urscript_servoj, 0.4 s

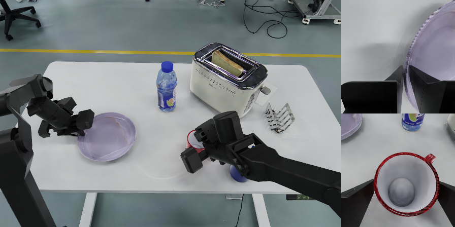R joints 26 85 37 2 -6 -6, 326 -70 74, 58 40 -71, 57 -82 1, 83. L joints 20 123 89 -59 19 19, 385 329 29, 7 -32 -94, 1 -95 33, 7. Camera -25 28 669, 62 -1 -78, 0 -100 2
servoj([0.4560, 1.4765, 0.6475, 0.0322, -0.1008, -0.1119]) # right
rq_move(10) # right
servoj([0.3425, 2.1396, 1.5590, -1.0361, 0.3377, 0.3367]) # left
rq_move(233) # left

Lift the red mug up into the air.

servoj([0.4572, 1.4857, 0.6504, 0.0397, -0.1001, -0.1116]) # right
rq_move(66) # right
servoj([0.5188, 2.2784, 1.7893, -1.1849, 0.3195, 0.5285]) # left
rq_move(250) # left
